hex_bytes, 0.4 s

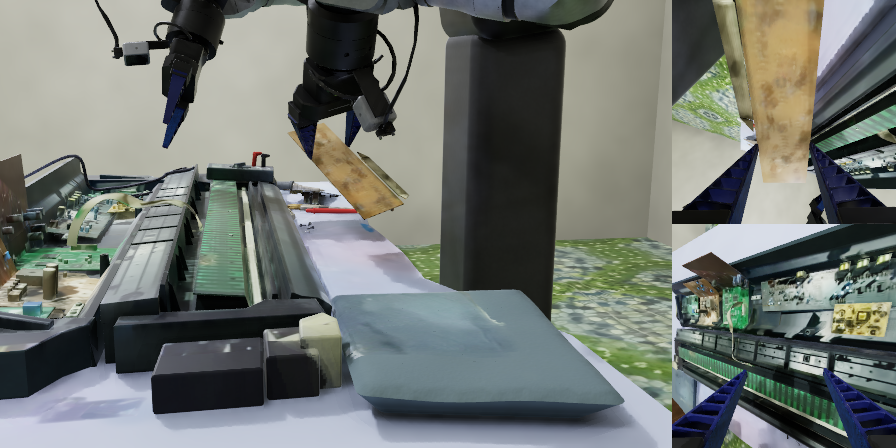R -276 102 1278, -25 80 -54, -21 50 84, 89. L -9 112 1115, -6 86 51, -85 22 -47, 62. Camera 259, 0 20 98, 100 0 0

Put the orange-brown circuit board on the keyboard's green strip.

6AA5286B0BEB6D690622B62989762BA4E4AE398CD6
